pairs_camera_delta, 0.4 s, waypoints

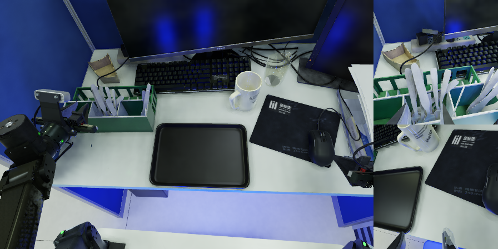R 340 77 521, -37 -29 89, 91 11 41, 30. L -282 -48 638, 22 -66 72, 98 14 -17, 28. Camera 723, -9 -49 -87

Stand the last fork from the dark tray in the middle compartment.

R: position x=+0 y=+1 z=+0 rotation rx=+0.0 ry=+0.5 rz=+0.0 grip=-1 | L: position x=+2 y=+13 z=-10 rotation rx=-0.4 ry=+0.4 rz=+0.4 grip=+1
